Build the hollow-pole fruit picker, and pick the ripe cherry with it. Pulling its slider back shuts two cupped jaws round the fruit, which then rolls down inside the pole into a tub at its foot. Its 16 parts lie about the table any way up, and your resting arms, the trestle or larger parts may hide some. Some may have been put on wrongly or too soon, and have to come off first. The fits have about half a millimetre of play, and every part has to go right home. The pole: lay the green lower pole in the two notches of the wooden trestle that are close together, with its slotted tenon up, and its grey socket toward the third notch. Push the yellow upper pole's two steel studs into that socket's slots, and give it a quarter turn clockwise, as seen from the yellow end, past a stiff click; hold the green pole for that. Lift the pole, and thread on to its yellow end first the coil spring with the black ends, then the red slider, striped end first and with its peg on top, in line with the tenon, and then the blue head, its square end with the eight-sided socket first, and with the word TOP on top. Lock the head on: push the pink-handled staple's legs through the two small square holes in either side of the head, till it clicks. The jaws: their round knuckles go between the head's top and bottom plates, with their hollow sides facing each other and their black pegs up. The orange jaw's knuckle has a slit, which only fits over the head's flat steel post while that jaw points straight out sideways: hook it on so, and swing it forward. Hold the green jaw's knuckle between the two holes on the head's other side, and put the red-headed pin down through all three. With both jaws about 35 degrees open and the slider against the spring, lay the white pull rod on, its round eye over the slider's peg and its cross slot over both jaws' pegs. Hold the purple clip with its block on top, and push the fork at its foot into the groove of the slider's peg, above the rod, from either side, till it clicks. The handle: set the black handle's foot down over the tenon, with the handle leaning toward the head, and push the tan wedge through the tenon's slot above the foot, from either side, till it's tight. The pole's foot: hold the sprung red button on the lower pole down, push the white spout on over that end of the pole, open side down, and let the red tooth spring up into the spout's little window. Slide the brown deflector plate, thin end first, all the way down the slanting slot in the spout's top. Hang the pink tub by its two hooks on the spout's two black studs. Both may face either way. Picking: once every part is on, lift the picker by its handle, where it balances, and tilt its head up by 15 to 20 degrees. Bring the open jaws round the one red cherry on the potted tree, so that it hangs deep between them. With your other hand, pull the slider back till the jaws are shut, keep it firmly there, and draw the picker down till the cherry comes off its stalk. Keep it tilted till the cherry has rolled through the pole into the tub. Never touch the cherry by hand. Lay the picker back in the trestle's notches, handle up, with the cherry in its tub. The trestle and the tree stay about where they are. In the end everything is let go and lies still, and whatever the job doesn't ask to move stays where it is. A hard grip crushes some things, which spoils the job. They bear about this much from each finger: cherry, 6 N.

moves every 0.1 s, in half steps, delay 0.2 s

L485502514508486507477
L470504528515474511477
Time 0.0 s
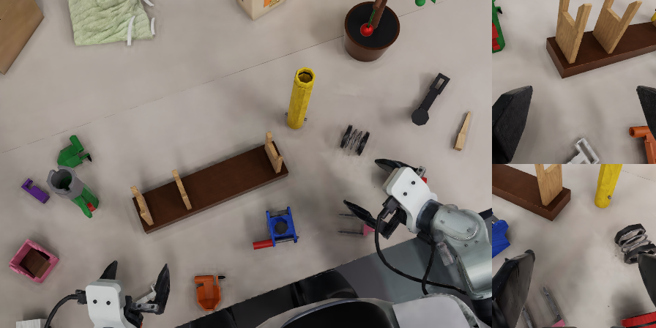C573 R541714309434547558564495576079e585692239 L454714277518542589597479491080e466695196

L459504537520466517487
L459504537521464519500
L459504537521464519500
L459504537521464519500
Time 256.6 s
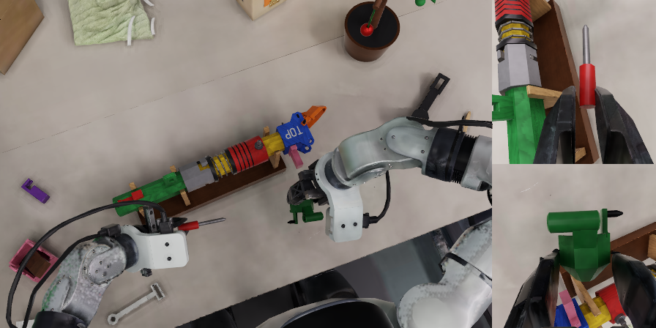C573 R518708301455589493412455487039e576651289 L475708291561567542506549413012e436668230

R508484526515524537490 L532450519535534522490
R510484526515524538490 L532450519533534521490
R510484528513524538490 L530450516532534523490
R512484529514526536490 L530450516532534523490
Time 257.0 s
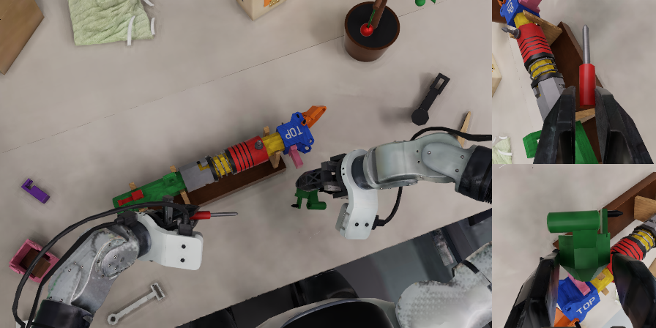C573 R520706306437577509422437497039e584650281 L480702294561567542483563424012e436667233

R514486528514526536490 L530452516532534523490
R517486526514526536490 L530454518533534521490
R516488528514526536490 L530458518532534523490
R516488528512528535490 L527460519532532523490
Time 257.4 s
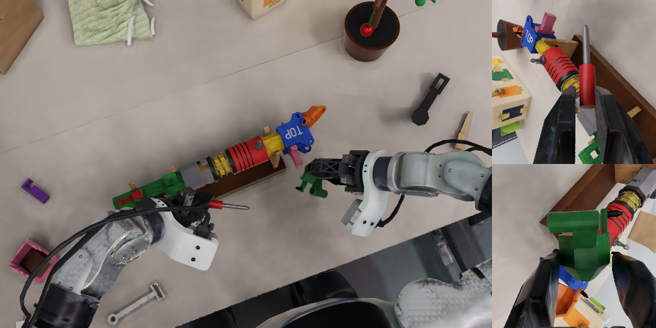C573 R523704312425561526438422503039e587650275 L485695296560568542461571442012e437667238

R518490529512528535490 L527464521532532523490
R520490530514528536490 L527468521531532523490
R520492528514528536490 L529472522531534523490
R520494528512530535490 L529478522528534524490
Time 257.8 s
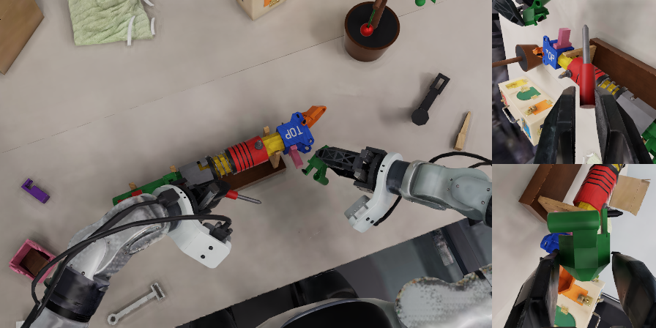C573 R526702317420541543457410506039e588651273 L490690299560569542442573464012e438667245

R520500528512530535490 L529484522528534524490
R522504528509532537490 L528486524527534526490
R524514529510532535490 L527488526527534526490
R526522531510534535490 L529490526527534526490
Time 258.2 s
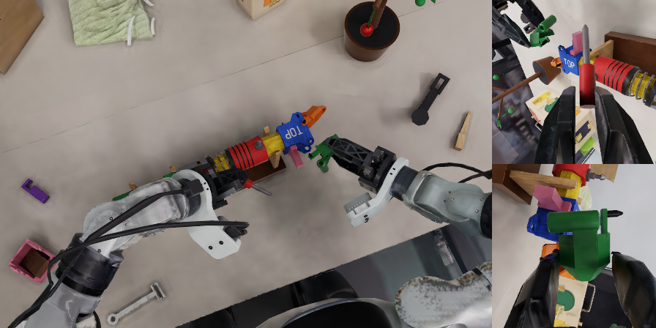C573 R528702321421520558479402505039e588656276 L496688303559570540427568489012e442667254

R524542529510534533490 L529492526525534525490
R526558530510534533490 L530492524525536525490
R522540522508524520490e488566505 L529494526525536525490
R520514517506514506490e500530494 L529496526525536525490e541492543
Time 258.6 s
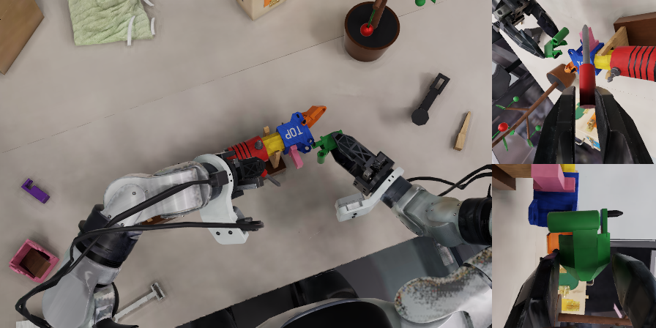C573 R530709325431500572502400502039e586666280 L502688307557573538418556514012e448666262

R511492510506506500490 L529496526525534525490
R501492504 L527492528526534523490
L527490528526534523490
L527492528525534525490
